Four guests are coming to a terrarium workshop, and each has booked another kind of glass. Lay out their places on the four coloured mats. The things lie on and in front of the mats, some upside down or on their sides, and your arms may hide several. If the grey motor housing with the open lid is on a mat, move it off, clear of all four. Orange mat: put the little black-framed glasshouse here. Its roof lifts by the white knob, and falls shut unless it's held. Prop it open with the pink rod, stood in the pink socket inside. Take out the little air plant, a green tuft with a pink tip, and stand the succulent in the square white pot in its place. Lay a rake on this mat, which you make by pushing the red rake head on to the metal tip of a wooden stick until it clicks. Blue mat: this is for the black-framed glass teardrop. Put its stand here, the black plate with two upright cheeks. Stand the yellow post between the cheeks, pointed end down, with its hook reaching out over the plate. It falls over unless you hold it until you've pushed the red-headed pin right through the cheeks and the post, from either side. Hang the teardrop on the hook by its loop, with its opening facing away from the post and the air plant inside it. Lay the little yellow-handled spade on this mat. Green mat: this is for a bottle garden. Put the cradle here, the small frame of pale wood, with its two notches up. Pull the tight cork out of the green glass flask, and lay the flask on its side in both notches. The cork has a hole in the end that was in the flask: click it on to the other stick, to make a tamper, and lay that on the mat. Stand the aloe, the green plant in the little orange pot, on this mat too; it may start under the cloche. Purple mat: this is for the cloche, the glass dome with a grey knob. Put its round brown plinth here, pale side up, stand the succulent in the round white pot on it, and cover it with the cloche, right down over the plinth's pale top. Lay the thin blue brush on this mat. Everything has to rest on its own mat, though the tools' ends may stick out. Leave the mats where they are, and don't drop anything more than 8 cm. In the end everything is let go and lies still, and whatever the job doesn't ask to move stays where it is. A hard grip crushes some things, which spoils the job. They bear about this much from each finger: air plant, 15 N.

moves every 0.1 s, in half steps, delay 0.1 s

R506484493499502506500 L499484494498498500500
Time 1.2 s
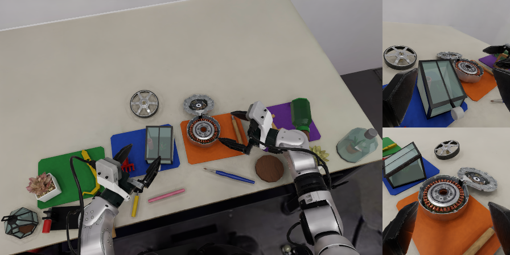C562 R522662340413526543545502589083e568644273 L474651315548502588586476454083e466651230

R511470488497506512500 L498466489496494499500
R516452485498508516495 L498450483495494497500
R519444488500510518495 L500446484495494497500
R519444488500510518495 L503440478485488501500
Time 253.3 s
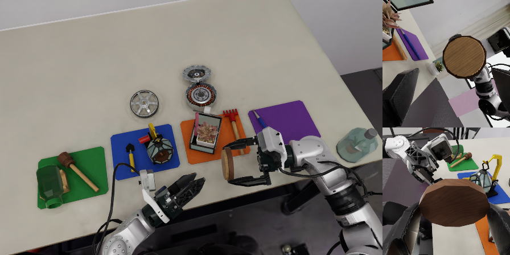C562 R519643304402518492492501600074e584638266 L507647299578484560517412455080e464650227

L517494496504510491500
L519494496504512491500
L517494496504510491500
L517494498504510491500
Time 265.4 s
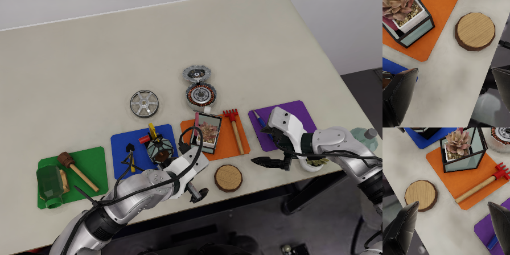C562 R540656322428564528538503592083e593620269 L504660304549577541561504421082e452627256

R468536468491504475500 L431462480498488502500
R477526474493502484500 L455472483498492500500
R479528466492502482500 L481486492
R477530464492504480500 L501496496
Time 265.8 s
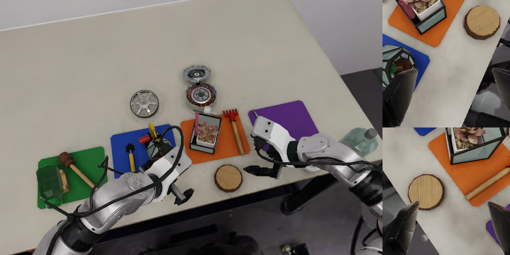C562 R536662317439574527542502591083e591621271 L496655301545578544565505424082e447623252

R474532459491502477500 Le493486496
R484522470495500485500 Le493486496
R489520475495500487500
R489516477496500489500
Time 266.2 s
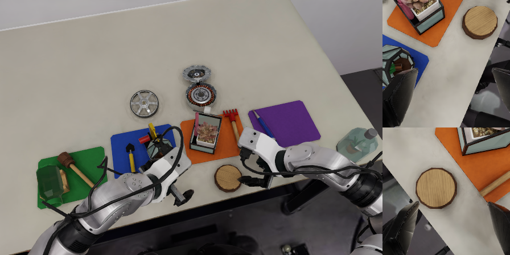C562 R534665312446580525543501590083e590622273 L496655301546578543565504424082e447622252

R487518476494500488500
R490514479496500489500
R490512481498500491500
R491510484498500491500
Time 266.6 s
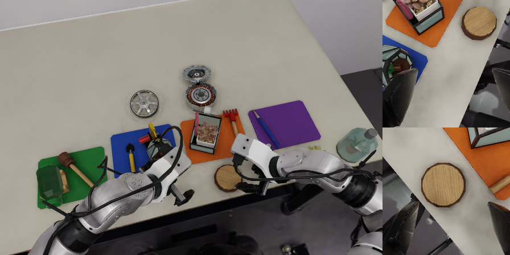C562 R532668308452585523544500590083e588625274 L496655301546578543565503424082e447622252

R489508485497500493500
R489508485497500493500
R492504490
R493500496
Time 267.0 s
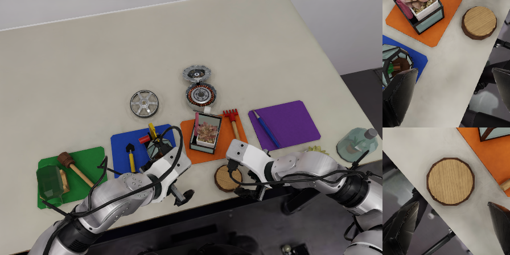C562 R532670306456587521545501589083e586626275 L496655301546578543565503424082e447622252

R494496501
R494496501
R494496501
R493496503
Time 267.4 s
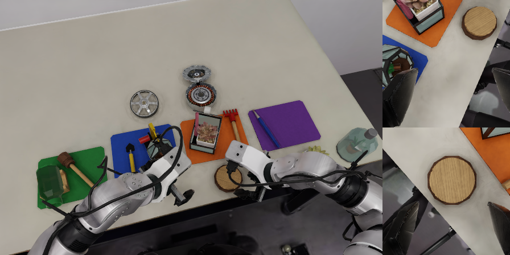C562 R532670306456587522545500590083e586626275 L496655301546578543565503424082e447622252

R496498501
hold
hold
hold
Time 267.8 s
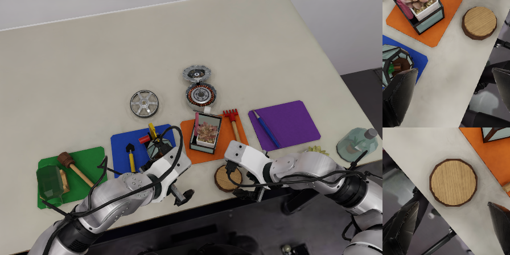C562 R531670306455587522544500590083e585627275 L496655301546578543565503424082e447622252

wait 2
R492514506
R485528511
R485538511
R487538511
